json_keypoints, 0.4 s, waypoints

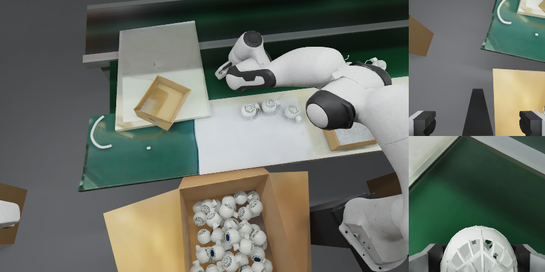R 775 -340 45, 31 6 -95, 30 -95 4, 61. L 325 470 438, 0 1 -100, -2 -100 -1, 78. Camera 152 35 1006, 34 -13 -93, -36 -93 0
{"right": {"points": [737.9, -346.8, 159.0, 762.6, -301.7, 43.3, 787.0, -378.6, 46.7]}, "left": {"points": [325.2, 469.1, 557.9, 324.2, 421.1, 437.5, 325.8, 519.1, 438.3]}}

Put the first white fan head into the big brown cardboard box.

{"right": {"points": [644.9, -328.7, 239.8, 660.0, -288.2, 122.0, 689.1, -355.2, 125.4]}}
